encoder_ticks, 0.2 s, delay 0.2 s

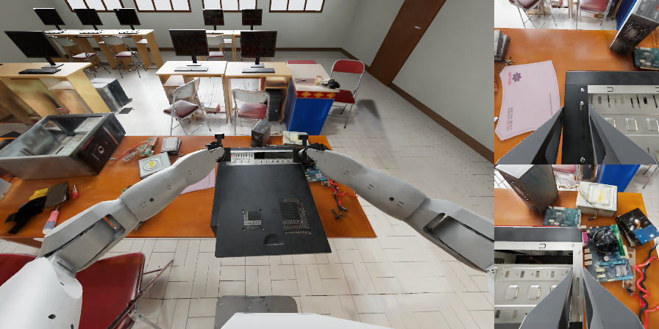R joints -48 -42 63 86 -94 -34 -46, 737 -204 177, 64 1 -77, 2 -100 1, 15. L joints 46 41 -60 -88 95 33 -52, 731 192 187, 64 2 -77, 3 -100 0, 39. Torso joints -227. Base. Head 0 50. Camera 158 62 784, 65 0 -76, 1 -100 0
1497,1566,2770,3030,976,1665,1523,15,2571,2510,1369,1045,3132,2427,1459,39,-227,0,0,2048,2048,2613

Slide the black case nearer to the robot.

1537,1526,2763,3127,947,1694,1464,0,2533,2558,1375,957,3142,2409,1434,0,-227,0,0,2048,2048,2613
